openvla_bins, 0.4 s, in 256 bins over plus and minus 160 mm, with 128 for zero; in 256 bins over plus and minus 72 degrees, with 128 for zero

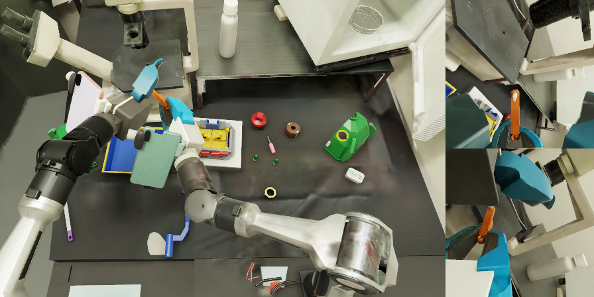R -132 -106 721, -37 -76 53, 44 -65 -62, 9. L -173 -142 719, 25 -55 79, 47 -65 -60, 22. Camera 846, 5 -45 -89

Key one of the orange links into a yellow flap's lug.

129 127 128 128 128 128 0 126 134 119 128 128 128 44
